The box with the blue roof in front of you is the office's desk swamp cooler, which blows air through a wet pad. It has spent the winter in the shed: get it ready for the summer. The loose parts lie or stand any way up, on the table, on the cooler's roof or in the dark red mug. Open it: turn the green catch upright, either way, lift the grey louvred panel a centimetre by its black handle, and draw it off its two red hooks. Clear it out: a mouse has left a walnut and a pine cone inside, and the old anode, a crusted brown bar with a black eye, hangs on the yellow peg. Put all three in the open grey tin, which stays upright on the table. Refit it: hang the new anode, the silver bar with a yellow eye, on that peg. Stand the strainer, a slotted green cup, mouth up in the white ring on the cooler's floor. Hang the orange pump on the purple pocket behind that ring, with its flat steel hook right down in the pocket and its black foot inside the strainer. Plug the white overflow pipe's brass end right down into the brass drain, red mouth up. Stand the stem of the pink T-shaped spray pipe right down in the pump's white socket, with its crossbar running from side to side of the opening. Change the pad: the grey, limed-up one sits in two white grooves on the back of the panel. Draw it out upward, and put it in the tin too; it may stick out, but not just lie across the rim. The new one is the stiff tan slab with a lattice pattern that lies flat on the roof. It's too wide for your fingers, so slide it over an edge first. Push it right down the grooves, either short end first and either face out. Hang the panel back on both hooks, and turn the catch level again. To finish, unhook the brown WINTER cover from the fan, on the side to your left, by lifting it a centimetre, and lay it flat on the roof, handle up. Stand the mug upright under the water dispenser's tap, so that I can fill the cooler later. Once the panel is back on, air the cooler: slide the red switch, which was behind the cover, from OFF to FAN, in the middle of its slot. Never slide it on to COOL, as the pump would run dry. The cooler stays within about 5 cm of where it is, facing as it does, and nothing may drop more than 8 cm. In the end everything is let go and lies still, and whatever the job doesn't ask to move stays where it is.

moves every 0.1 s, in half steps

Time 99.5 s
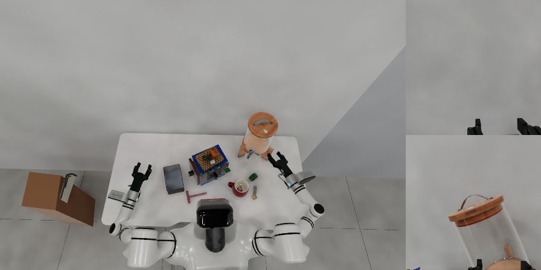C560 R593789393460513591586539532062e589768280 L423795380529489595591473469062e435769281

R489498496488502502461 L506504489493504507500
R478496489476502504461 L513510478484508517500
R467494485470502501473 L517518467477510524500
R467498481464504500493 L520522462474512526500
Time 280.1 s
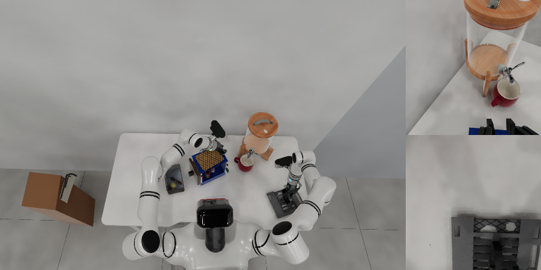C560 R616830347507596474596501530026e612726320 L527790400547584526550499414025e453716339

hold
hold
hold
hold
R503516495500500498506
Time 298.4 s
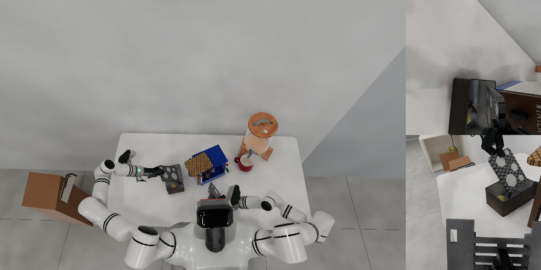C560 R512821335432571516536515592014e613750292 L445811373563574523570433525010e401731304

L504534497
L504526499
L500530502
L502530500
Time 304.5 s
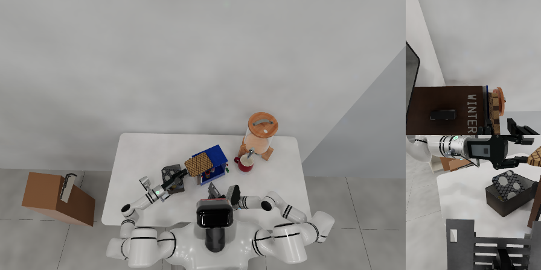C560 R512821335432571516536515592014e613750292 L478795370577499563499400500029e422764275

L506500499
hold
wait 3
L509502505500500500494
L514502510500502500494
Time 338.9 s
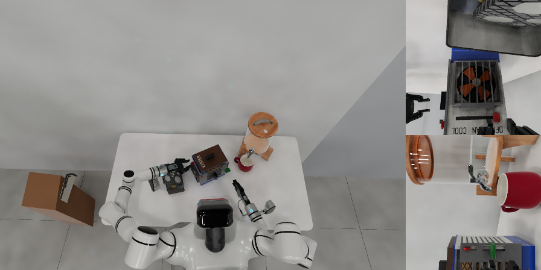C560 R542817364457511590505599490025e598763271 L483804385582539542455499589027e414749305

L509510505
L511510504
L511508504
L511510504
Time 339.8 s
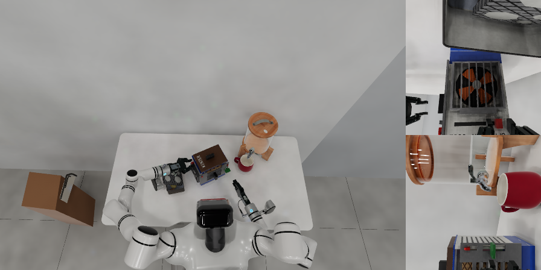C560 R542817364457511590505599490025e598763271 L486806387582539542455499589027e416750307

L498502498500500500482
L500502498500500500482
L500500498500500500489
hold
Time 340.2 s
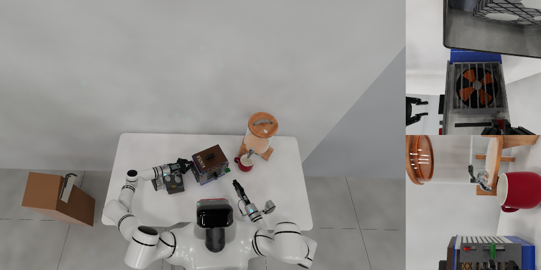C560 R542817364457511590505599490025e598763271 L486807387582539542455499589010e416751306

hold
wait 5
L505500491
L509500480
L510500476
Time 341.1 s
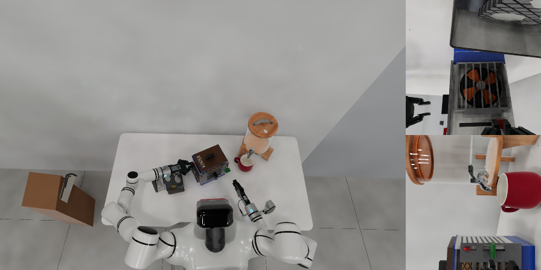C560 R542817364457511590505599490025e598763271 L487807384582539542455499589010e415751304

L509500480
L508500485
L505500491
L505500491
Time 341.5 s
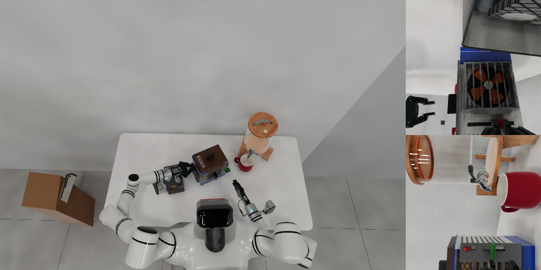C560 R542817364457511590505599490025e598763271 L488807382582539542455499589010e414752301

L506500489
L508500485
L506500487
L503500493
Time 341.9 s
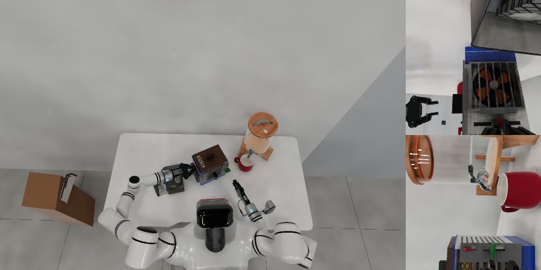C560 R542817364457511590505599490025e598763271 L489807379582539542455499589010e413752299

hold
hold
hold
L500500500500500500520
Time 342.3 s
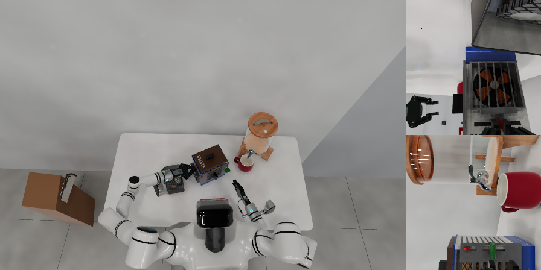C560 R542817364457511590505599490025e598763271 L489807379582539542455499589013e413752298

L500500500500500500520
L502500500500500498513
hold
hold
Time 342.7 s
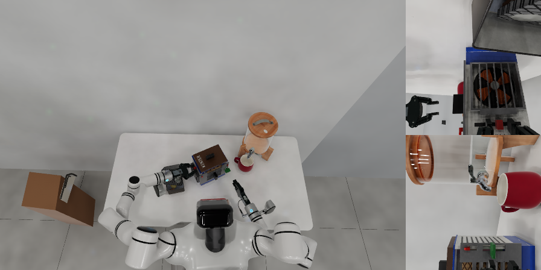C560 R542817364457511590505599490025e598763271 L489807379582538542455499589029e412752298

hold
hold
L476488490
L452478477
L435478474
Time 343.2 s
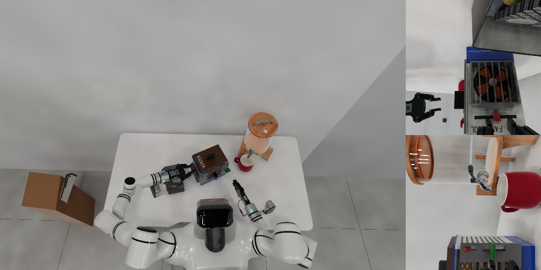C560 R542817364457511590505599490025e598763271 L483804376583538542455499589029e409750296

L441480473
L450482478
L461486482
L470488487
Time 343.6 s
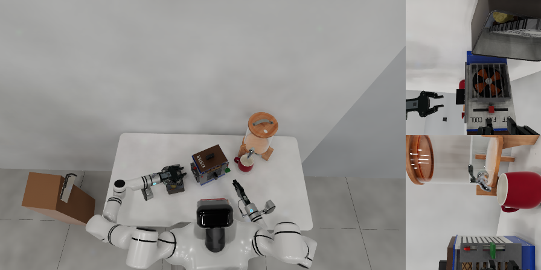C560 R542817364457511590505599490025e598763271 L475800372582538542455499589029e405747291

L476490488
L478492491
L483494493
L485494492
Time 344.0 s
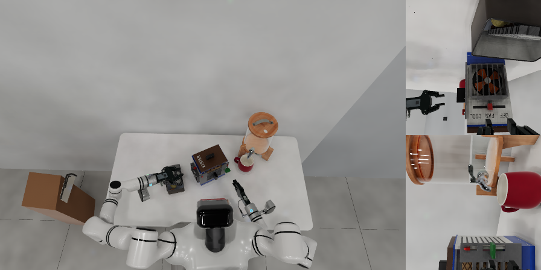C560 R542817364457511590505599490025e598763271 L471798371582538542455499589029e403746289

L485496492
L485494494
L485494494
L489498496
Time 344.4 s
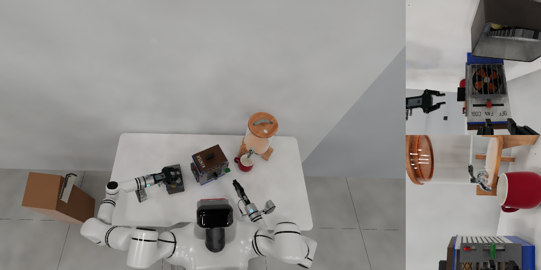C560 R542817364457511590505599490025e598763271 L468797369582538542455499589029e402745288

L495500497
hold
hold
hold
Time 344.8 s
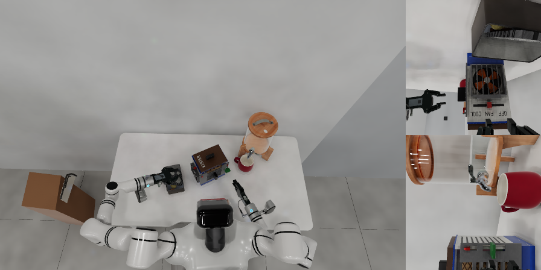C560 R542817364457511590505599490025e598763271 L468797369583538542455499589029e402745288

hold
hold
hold
hold
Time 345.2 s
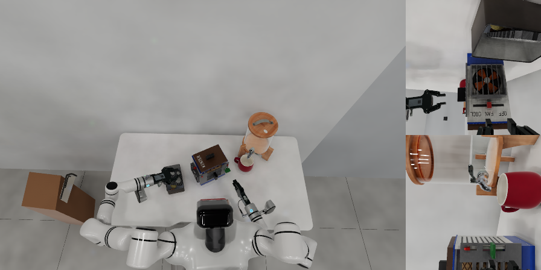C560 R542817364457511590505599490025e598763271 L468797369582538542455499589029e402744288

hold
hold
hold
hold
